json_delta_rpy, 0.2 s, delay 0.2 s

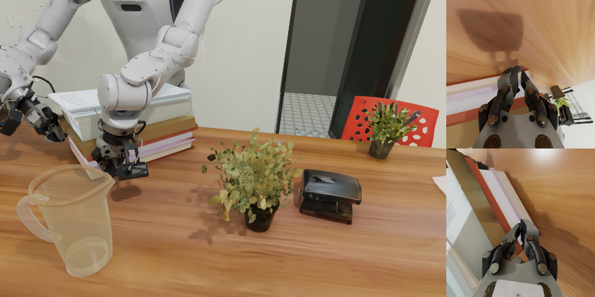R 424 -118 68, 13 71 -70, 5 -71 -71, 0. L 522 74 44, -2 -35 -94, 73 -65 22, 0. Camera 1110 466 498, -86 -12 -50, -16 99 4

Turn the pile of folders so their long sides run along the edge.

{"right": {"position": {"x": -3.0, "y": 1.7, "z": 0.5}}, "left": {"position": {"x": -1.9, "y": -2.3, "z": 1.2}}}
